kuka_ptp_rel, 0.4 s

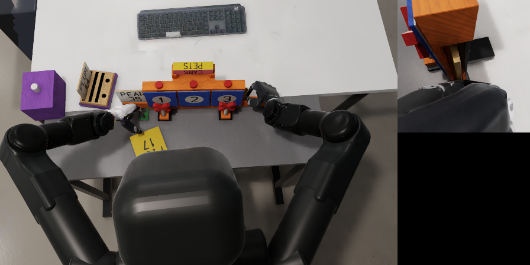R joints -81 -49 118 5 77 14 -35, 528 -190 62, 15 60 -79, 97 -24 0, 0, tips -21 100 163, -22 127 170, -27 102 120, -46 104 116, -64 103 111. L joints -84 45 -120 4 -54 14 11, 446 175 32, -27 -47 -84, 96 -7 -27, 54, tips -6 82 167, -6 152 177, 7 100 122, 26 105 118, 44 108 116. Camera 55 -34 1146, 31 1 -95, -2 -100 -2

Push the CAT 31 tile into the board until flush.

R: PTP_REL {A1 -2.99, A2 2.69, A3 5.76, A4 -0.16, A5 4.59, A6 -3.50, A7 -2.02}
L: GRIP(60.3)
